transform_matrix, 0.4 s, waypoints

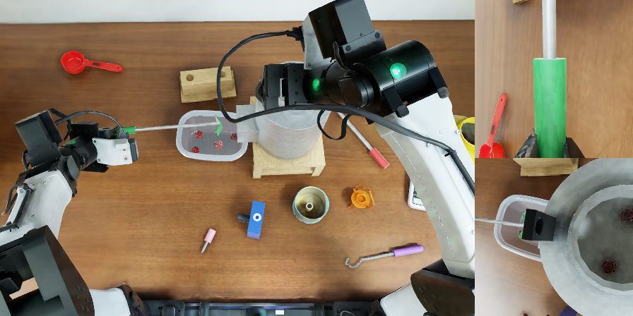R 357 -44 325, 38 38 -84, 20 -93 -32, 94. L 375 316 117, 69 -27 -67, -71 -9 -70, 15. Camera 30 33 898, 35 1 -94, 1 -100 -1
right matrix: 0.903 0.197 0.383 0.357 0.042 -0.926 0.376 -0.044 0.428 -0.323 -0.844 0.325; gripper: 0.094
left matrix: -0.133 -0.711 0.691 0.375 -0.958 -0.086 -0.274 0.316 0.254 -0.698 -0.669 0.117; gripper: 0.015

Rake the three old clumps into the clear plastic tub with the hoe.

right matrix: 0.904 0.194 0.381 0.359 0.043 -0.928 0.369 -0.044 0.426 -0.318 -0.847 0.324; gripper: 0.095
left matrix: -0.132 -0.713 0.688 0.378 -0.958 -0.087 -0.273 0.301 0.255 -0.695 -0.672 0.117; gripper: 0.000
